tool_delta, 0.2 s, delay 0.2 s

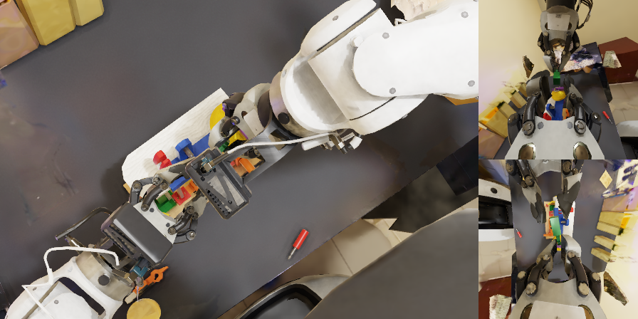R -16 627 193, -52 85 -4, -61 -34 72, 7. L -49 623 153, 69 -11 72, 71 33 -63, 24. Camera 1001, 0 96 27, 100 0 0

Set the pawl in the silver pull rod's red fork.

R500500500500500500493 L500500511500500500497
